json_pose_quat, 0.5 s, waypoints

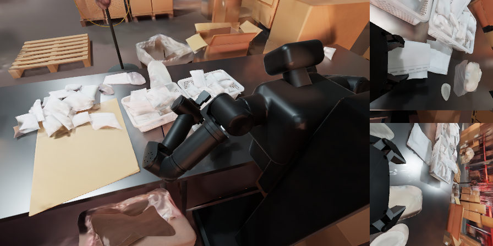R 353 -422 195, 74 32 -59, 39 -92 -1, 107. L 312 172 144, 20 -53 -82, -93 -36 0, 68. Camera -350 489 899, 66 -21 -72, -31 -95 0
{"right": {"position": [0.353, -0.422, 0.195], "rotation": [0.095, -0.874, -0.172, -0.444], "gripper": 0.107}, "left": {"position": [0.312, 0.172, 0.144], "rotation": [0.171, 0.787, -0.540, 0.245], "gripper": 0.068}}

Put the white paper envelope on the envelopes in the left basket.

{"left": {"position": [0.447, 0.261, 0.203], "rotation": [0.145, 0.849, -0.406, 0.305], "gripper": 0.028}}
